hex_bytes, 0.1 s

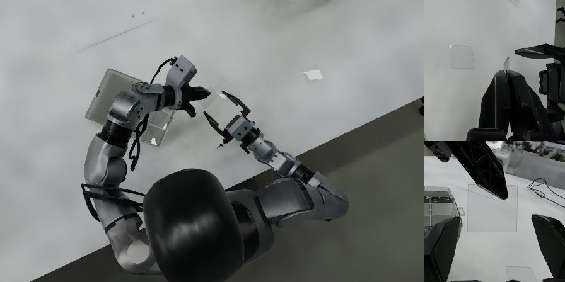R 14 718 184, -71 -2 70, 69 -20 70, 64. L -12 698 208, 78 58 24, 56 -46 -69, 1. Camera 846, 0 99 12, 100 0 0

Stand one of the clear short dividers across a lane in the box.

7C482781082573A80A36F7CC7DB7B086A7E67FAFFF
